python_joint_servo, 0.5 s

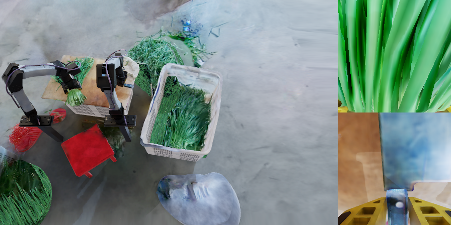R joints 0 96 58 -52 0 -73, 275 -279 46, -1 0 -100, 96 -28 -1, 21. L joints -49 102 70 -59 1 -73, 203 46 63, -2 1 -100, 40 -91 -2, 58. Camera -618 -603 1333, 46 0 -89, -1 -100 0
right.servo_j([0.003, 1.677, 1.010, -0.912, -0.001, -1.278])
right.gripper.move(0.021)
left.servo_j([-0.848, 1.787, 1.217, -1.023, 0.009, -1.266])
left.gripper.move(0.058)

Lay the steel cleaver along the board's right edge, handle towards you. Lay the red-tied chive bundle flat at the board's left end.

right.servo_j([0.039, 1.559, 0.883, -0.908, -0.006, -0.811])
right.gripper.move(0.000)
left.servo_j([-0.572, 1.665, 1.069, -0.997, 0.000, -0.753])
left.gripper.move(0.018)
